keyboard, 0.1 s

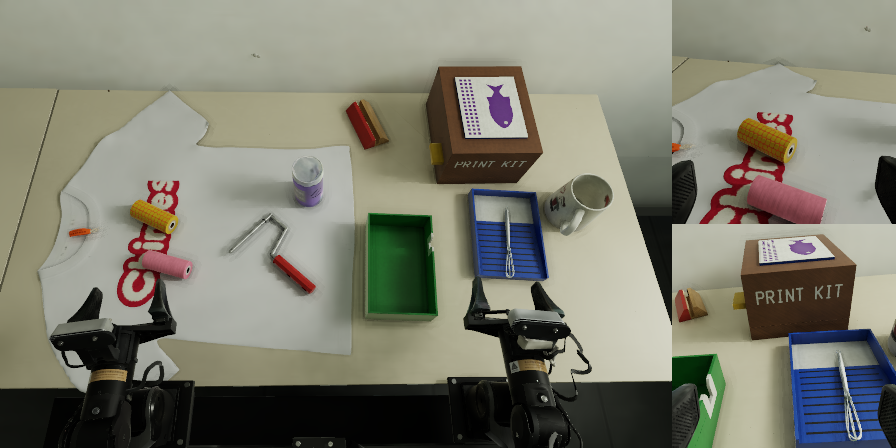R 314 708 185, 5 26 96, 100 6 -7, 100. L -320 697 170, -11 24 96, 99 -6 13, 100. Camera 874, 3 92 39, 100 -3 0

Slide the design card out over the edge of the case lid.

R> r1 w2 k2 x38
